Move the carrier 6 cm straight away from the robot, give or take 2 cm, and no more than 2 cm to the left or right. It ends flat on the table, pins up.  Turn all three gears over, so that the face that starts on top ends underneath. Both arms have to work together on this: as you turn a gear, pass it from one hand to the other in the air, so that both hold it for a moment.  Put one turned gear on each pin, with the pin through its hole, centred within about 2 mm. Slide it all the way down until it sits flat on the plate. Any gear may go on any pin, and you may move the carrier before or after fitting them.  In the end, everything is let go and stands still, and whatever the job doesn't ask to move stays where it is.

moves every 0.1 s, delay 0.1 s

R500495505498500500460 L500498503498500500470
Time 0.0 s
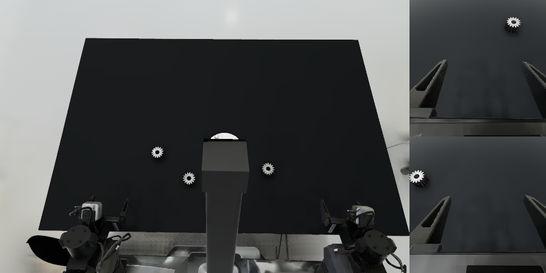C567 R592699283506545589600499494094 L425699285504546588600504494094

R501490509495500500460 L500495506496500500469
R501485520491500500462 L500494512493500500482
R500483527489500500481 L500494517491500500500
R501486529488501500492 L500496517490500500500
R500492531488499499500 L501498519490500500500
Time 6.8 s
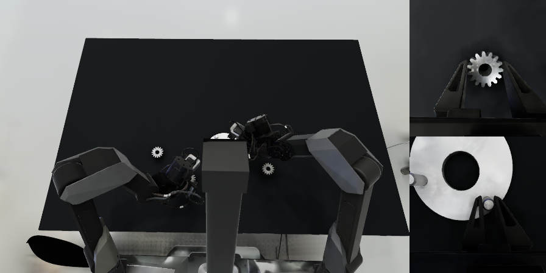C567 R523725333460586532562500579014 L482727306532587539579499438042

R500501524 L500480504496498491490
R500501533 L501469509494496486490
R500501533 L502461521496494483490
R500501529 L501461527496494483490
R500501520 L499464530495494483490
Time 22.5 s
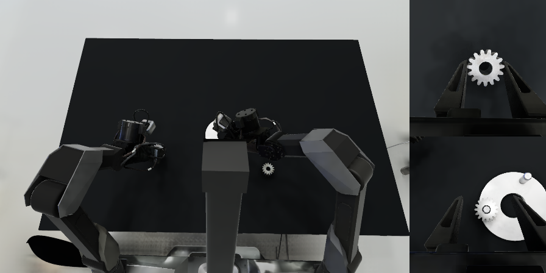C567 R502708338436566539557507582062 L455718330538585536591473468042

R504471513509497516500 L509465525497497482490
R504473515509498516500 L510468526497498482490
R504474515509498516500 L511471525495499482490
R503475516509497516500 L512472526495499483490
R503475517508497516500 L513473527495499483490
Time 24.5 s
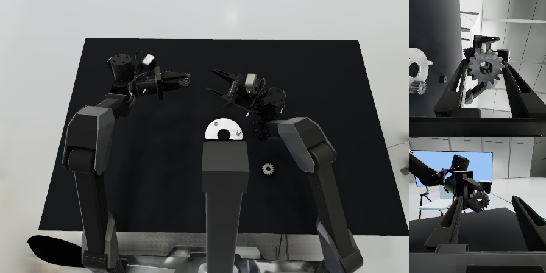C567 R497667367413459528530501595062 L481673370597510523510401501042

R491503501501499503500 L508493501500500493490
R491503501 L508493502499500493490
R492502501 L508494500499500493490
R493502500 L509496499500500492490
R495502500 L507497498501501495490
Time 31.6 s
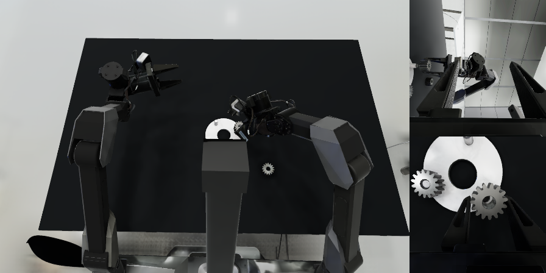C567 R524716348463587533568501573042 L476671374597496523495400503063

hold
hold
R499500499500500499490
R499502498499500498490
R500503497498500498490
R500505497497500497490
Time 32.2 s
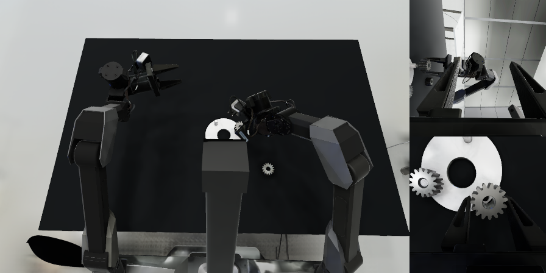C567 R524716348465588533568500573042 L476671374597496523495400503063

R501505498498500498490
R500505500
R500504500
R499504499
R499505499
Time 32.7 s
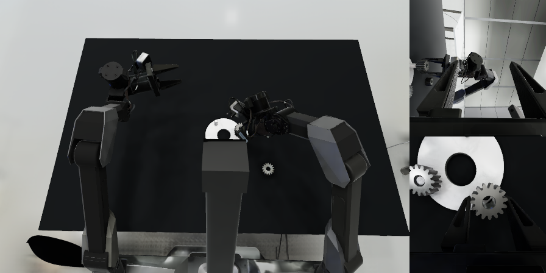C567 R525718348467589531568500573042 L476671374597496523495400503063

R499505499
R499507499
R499508499
R500508499
R500508499
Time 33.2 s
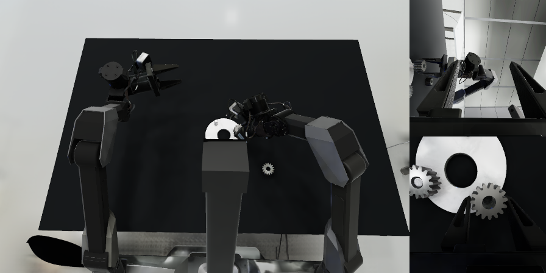C567 R524721348466589531568500573042 L476671374597496523495400503063

R501508499
R500507499
R500508499
R500509499
R500506499
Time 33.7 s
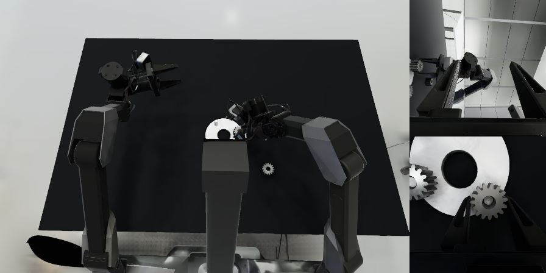C567 R524724348466589531568500573042 L476671374597496523495400503063

R500505499
R500504499
R500504499
R500502499
hold
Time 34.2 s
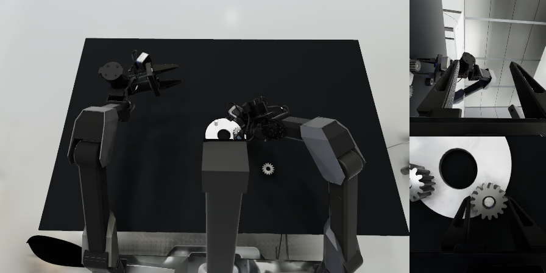C567 R524725348466589531568500573042 L476671374597496523495400503063

hold
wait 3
R500501500499500500519
R500500500499500500519
R500492500499500500516
R501486499499500500505
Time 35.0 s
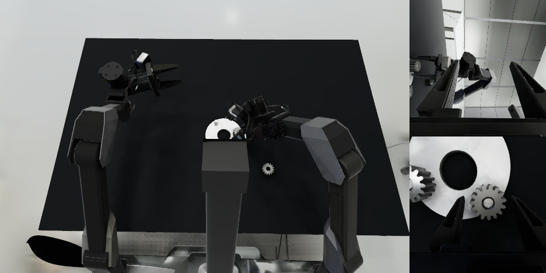C567 R524725348466589531568501574059 L476671374597496523495400503063

R505471493
R510458486502501501500
R514461479503501502500
R518472473
R520482471
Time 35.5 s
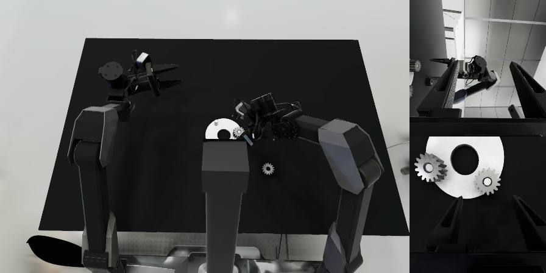C567 R529712342465588532568500573062 L476671374597496523495400503063

R520487470
R520490470502501501500
R521493470
R521497469501501502500
R520500471
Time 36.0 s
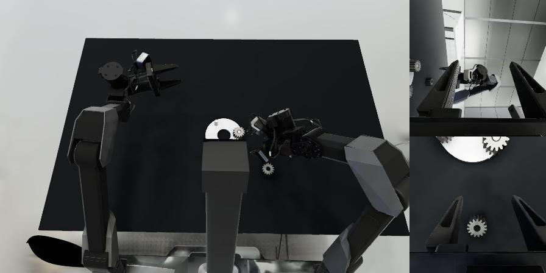C567 R539709328465588533569500573062 L476671374597496523495400503063

R518502474
R513501482
R510505488
R507508491501501501500
R506509492
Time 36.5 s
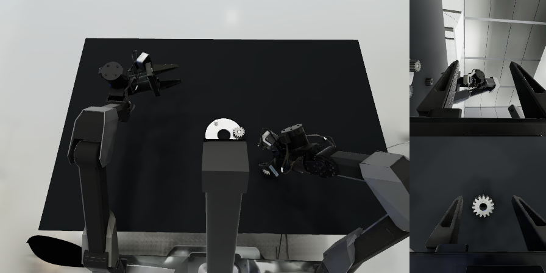C567 R545711318464587534569501572062 L476671374597496523495400503063

R506507493
R505505495
R504504495
R502505497
R501507498501500501500
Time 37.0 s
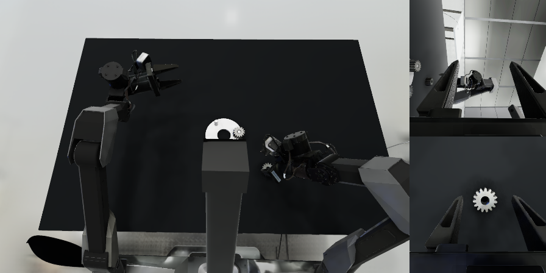C567 R547714315464587534569501572062 L476671374597496523495400503063

R501508499
R502506498
R501503499
hold
hold
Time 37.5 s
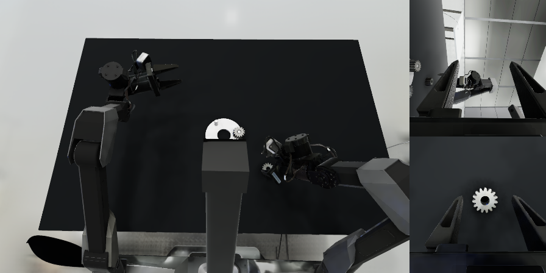C567 R547716315463586536570500572062 L476671374597496523495400503063

R500509499
R501516498
R502526497
R502530497
R502525497
R502518497
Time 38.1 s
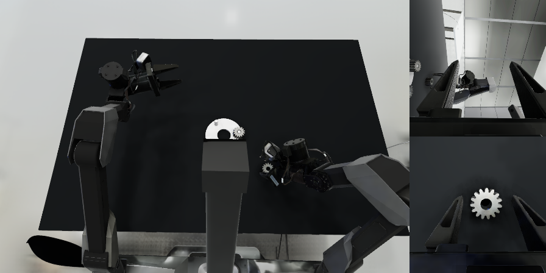C567 R547724315463585536569500572062 L476671374597496523495400503063

R501508499499500499466
R500503499499500499466
R500501500500500500478
R500500500500500500487
R500500500500500500487
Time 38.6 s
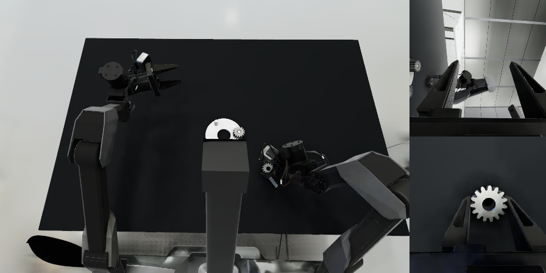C567 R547727315463586535569500572042 L476671374597496523495400503063

R500500500500500500487
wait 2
R500493501501500502490
R499486501502499504490
R492471508506497511490
R484456517511496517490
R477452527514497518490
R473454531513497518490
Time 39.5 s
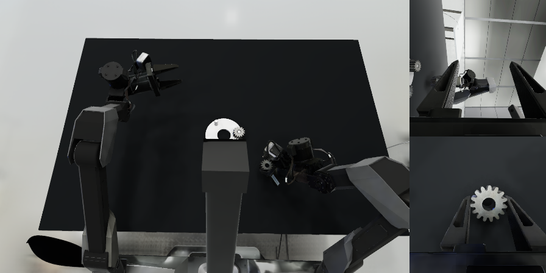C567 R543718317449577538565506576042 L476671374597496523495400503063

R468459532512496519490
R467462533512496519490
R466466533511496518490
R465468533511495518490
R467471529510496517490
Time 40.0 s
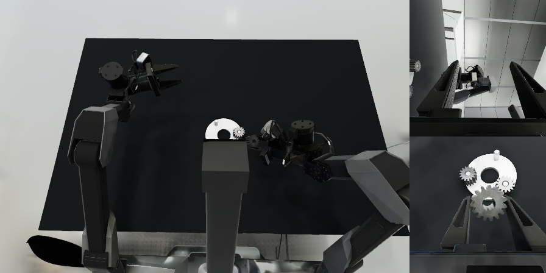C567 R529700332426550546557510581042 L476671374597496523495400503063

R471476525509496514490
R474479521508496512490
R474478522507497513490
R473477522508496514490
R473478521508496513490
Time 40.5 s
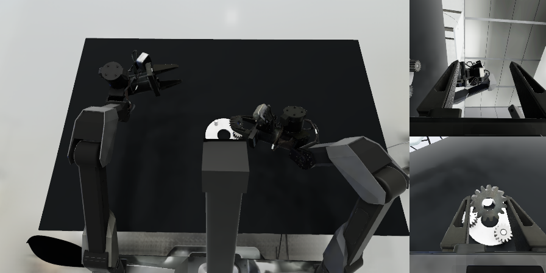C567 R516690344415526546550511586042 L476671374597496523495400503063

R474479521508497512490
R472478521508496513490
R473478520508496513490
R473480520508496513490
R472479520508496513490
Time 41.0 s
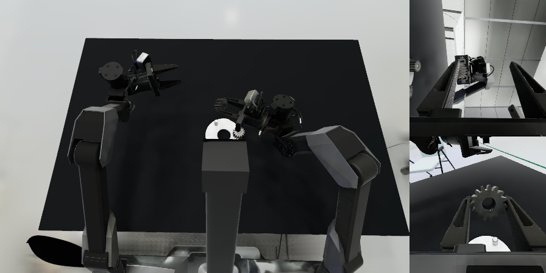C567 R504682355410503543543510590042 L476671374597496523495400503063

R473480519508496513490
R473480519508496513490
R474482518508497513490
R476484515508497511490
R482488509506497508490
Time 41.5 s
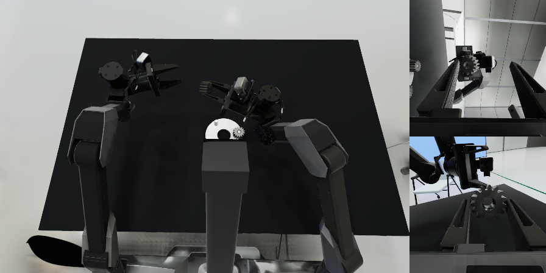C567 R493674365409480537536507593042 L476671374597496523495400503063

R486489507505497508490
R488487505506498509490
R488488505506498509490
R489490502505498507490
R491491502505498506490
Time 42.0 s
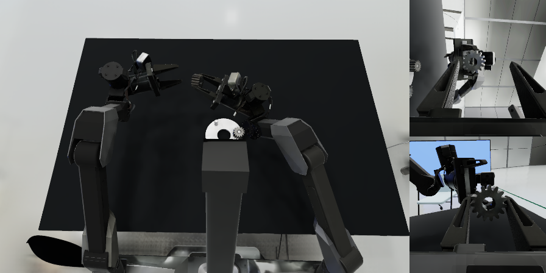C567 R487672369411467532532505595042 L476671374597496523495400503063

R493490501504498506490
R493490501504499506490
R492491500505498506490
R492492499505498507490
R495493498503499505490
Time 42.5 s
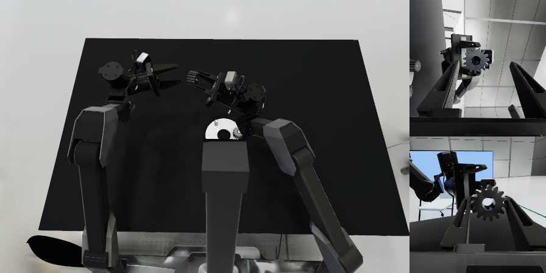C567 R483671371413459528530503595042 L476671374597496523495400503063

R497494497
R499491496
R501489497
R500489497
R501489497
R501490497
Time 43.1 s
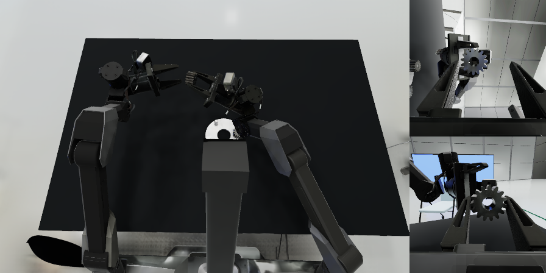C567 R482671371414457527529503596042 L476671374597496523495400503063

R501493499
R500497500
hold
hold
hold
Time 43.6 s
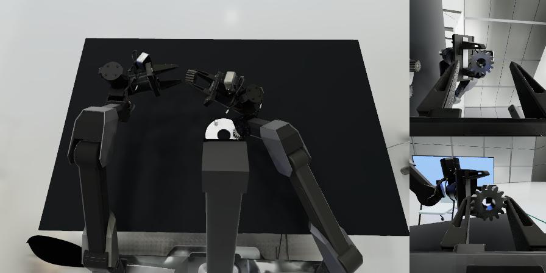C567 R483669371415455527529502596042 L476671374597496523495400503063

L509500498
L518501496
L525500492
L527498490
L521496492
L514496494
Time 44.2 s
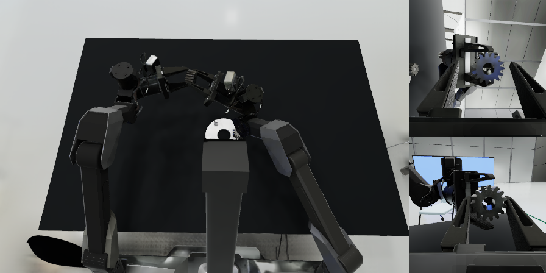C567 R483669371415455527529502596042 L484672372597496524495400504063

L507497497501501499465
L503498498501500499465
L501499499500500500478
L501500499499501500487
L501500499499501500487
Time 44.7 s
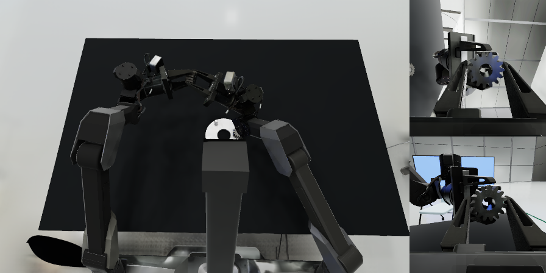C567 R482669371415455527529502596042 L486671371597495523494400503042

L501501499500500500487
hold
hold
R500500500500500500522
R500500500500500500522
R506501498499500499516 L497499501501500501490
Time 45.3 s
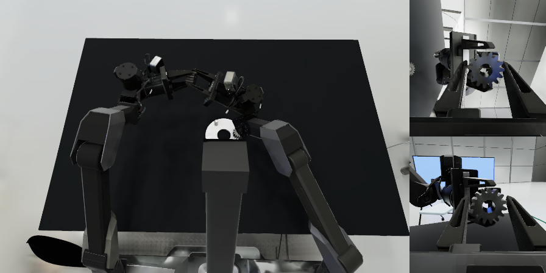C567 R483668371415455526529502596054 L487672371597496523495400505042

R511504497498501498500 L494497502502500502490
R523505495495503495500 L488499503504500508490
R533506493492505492500 L483501504506500513490
R529503497494505494500 L486495503505500510490
R530501495495505494500 L495496499506500510490
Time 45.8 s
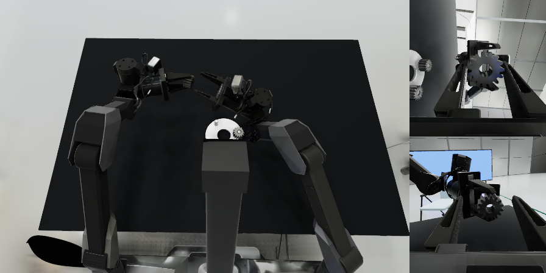C567 R490669367413461531532506595063 L483676372597507522507400502042

R533508492493506492500 L502504496507501512490
R529511494493505493500 L504504496503501510490
R531506494494505494500 L507502496504501510490
R534510492492506492500 L509506495506501513490
R530510493493505493500 L509504494505501510490
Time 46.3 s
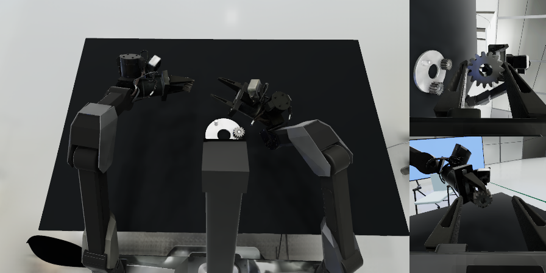C567 R503672363413474541540511591063 L484681370594526523528404493042

R531507493494505493500 L509504495504501510490
R534511491492506492500 L510507495506501512490
R530511493493506493500 L510503495505501509490
R530509492494505494500 L511504494504501510490
R533512491492506492500 L511506495506501513490
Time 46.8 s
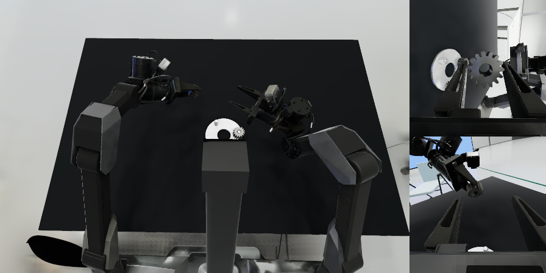C567 R517675358414488550548516586063 L488687368587543524547413487042

R529512493493505493500 L510502495505502509490
R530509492494505494500 L511504495504502509490
R534513490492506492500 L511508496505501513490
R530512492493505493500 L511506496505502510490
R530508492494505494500 L512505495505502509490
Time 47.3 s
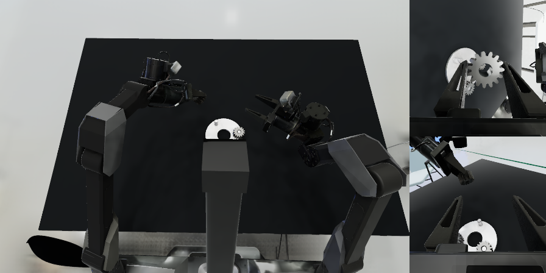C567 R531680354418503558557520580063 L492692365576560527565427479042

R534513490492506492500 L511508496505501512490
R529512491493505493500 L511505495504501510490
R530509491493506493500 L512506495505502510490
R533512489492506492500 L512509496506502513490
R527510491494505494500 L511506496504501509490
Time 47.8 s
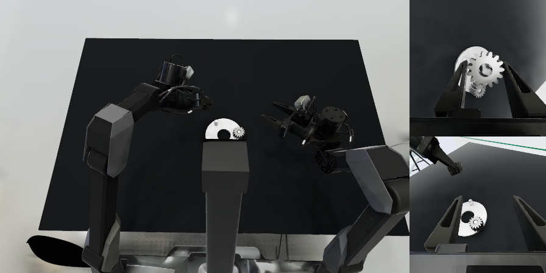C567 R544684350425519563566521572063 L496697363562572531579444473042

R524508493493506493500 L513508495504501510490
R525511492490507491500 L511512496506501515490
R522508493492506493500 L515515494506502516490
R515503496496504495500 L516517493506503516490
R508504499497503497500 L514518494506502517490
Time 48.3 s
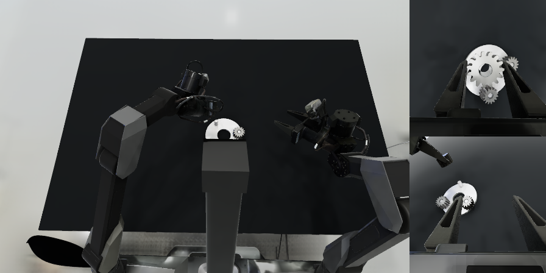C567 R554687346433534566574522564063 L501704360542583537589469468042

R505503500 L512518496506502516490
R503503500 L509511497503502509490
R502504500 L505510499502501507490
R502504500 L501509502504500508490
R502504500 L502509501504500507490
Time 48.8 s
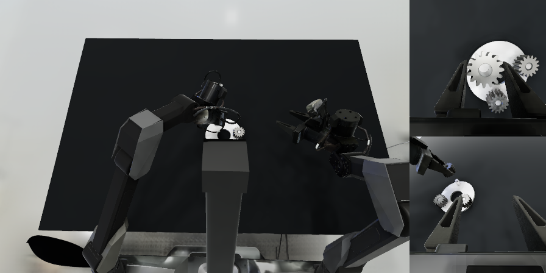C567 R555687346435536566575521563063 L504711359524587543593492464042

R502503500 L503508500502500505490
R502503500 L501506501
R501502500 L500505502501500501490
L500505503
L499504503502500501490
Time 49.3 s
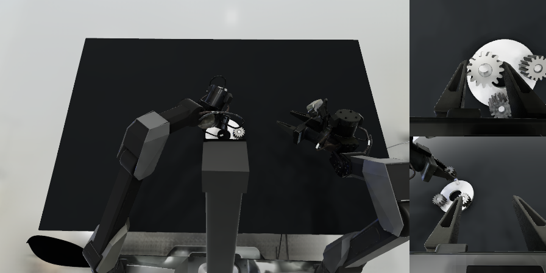C567 R556688346435537567576521562063 L505715358519588544593499463042

L498504503
L498503502
L498500503
L499498503
L499497504
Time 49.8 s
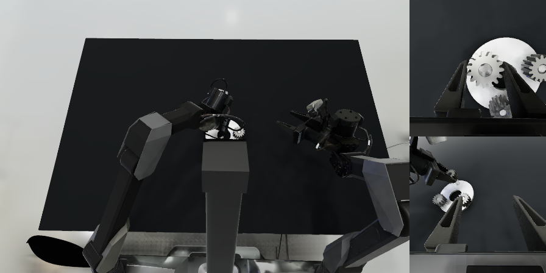C567 R556688346435537567576521562063 L505718358518588545593500462042

L498497504
L498497504
L499496504
L499497503
L499498502
hold
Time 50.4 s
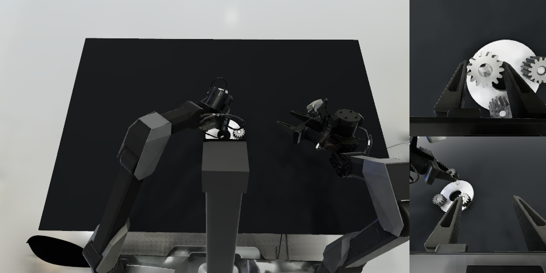C567 R556688346435537567576521562063 L505717358518587545593500463042

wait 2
L499501500
L499504500
L499506500
L499506499
L500506499
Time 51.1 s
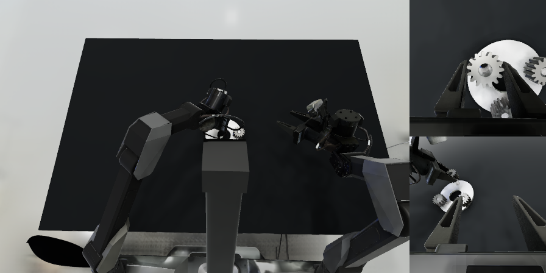C567 R556688346435537567576521562063 L505719359518587546593500463042

L500506499
L501506500
L501508500
L500509499
L500511498
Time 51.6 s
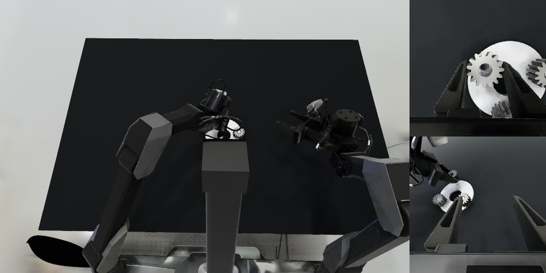C567 R556688346435537567576521562063 L505720359519586547593500463042

L500512498
L500512498
L500512498
L500512498
L500509498
